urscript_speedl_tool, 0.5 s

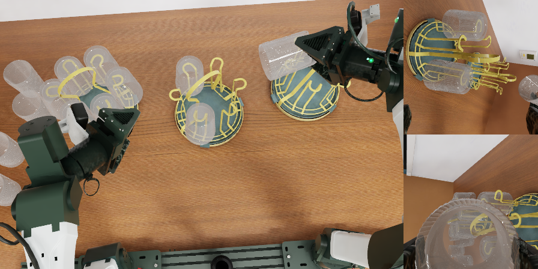R 195 574 380, -76 39 52, 47 88 2, 68. L -159 634 241, 52 50 69, 38 -86 34, 93. Camera 903, -2 94 34, 100 2 0

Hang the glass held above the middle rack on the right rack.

speedl(in_tool([0.050, 0.042, -0.045, -0.27, -0.01, -0.29]), a=5) # right
rq_move(180) # right
speedl(in_tool([0.014, -0.077, -0.052, 0.38, 0.17, 0.09]), a=5) # left
rq_move(0) # left
